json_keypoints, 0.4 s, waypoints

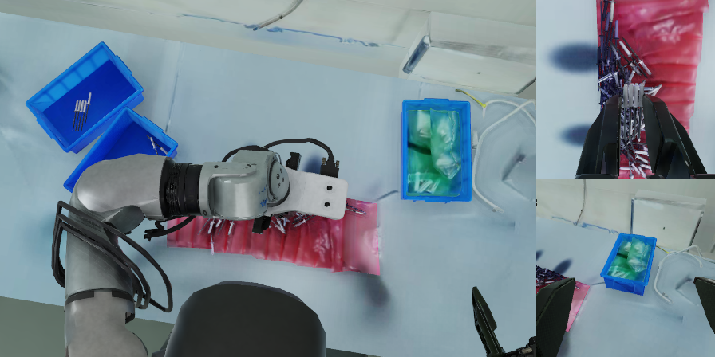R 173 -270 200, 86 41 -30, 42 -91 -4, 82. L 236 -2 71, -2 -27 -96, -100 -1 2, 15. Camera 110 4 969, 17 3 -98, 19 -98 0
{"right": {"points": [69.5, -319.4, 235.8, 151.3, -223.9, 201.8, 194.0, -316.2, 197.3]}, "left": {"points": [238.0, 29.8, 186.9, 218.6, -2.4, 71.6, 253.2, -1.9, 70.9]}}

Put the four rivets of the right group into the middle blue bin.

{"left": {"points": [229.8, 182.7, 210.7, 216.2, 150.5, 94.9, 246.2, 154.6, 94.2]}}
